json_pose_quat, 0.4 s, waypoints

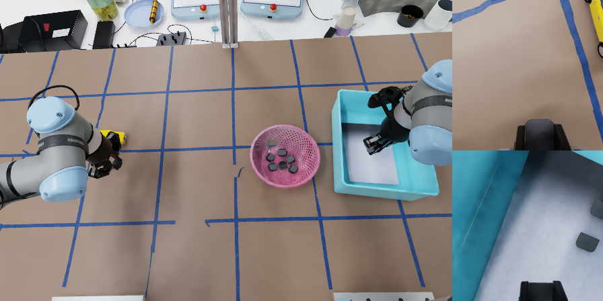R 492 -413 82, 0 0 -100, 29 -96 0, 23. L 474 349 82, 9 4 -100, 95 -31 7, 25. Camera 167 -10 806, 42 4 -91, -2 -100 -5
{"right": {"position": [0.492, -0.413, 0.082], "rotation": [0.001, -0.989, -0.145, 0.000], "gripper": 0.023}, "left": {"position": [0.474, 0.349, 0.082], "rotation": [0.011, 0.809, 0.586, 0.047], "gripper": 0.025}}

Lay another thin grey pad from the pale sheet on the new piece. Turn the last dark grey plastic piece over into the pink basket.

{"right": {"position": [0.490, -0.368, 0.120], "rotation": [-0.002, -0.905, -0.426, 0.001], "gripper": 0.012}, "left": {"position": [0.471, 0.311, 0.131], "rotation": [0.044, 0.856, 0.483, 0.180], "gripper": 0.000}}
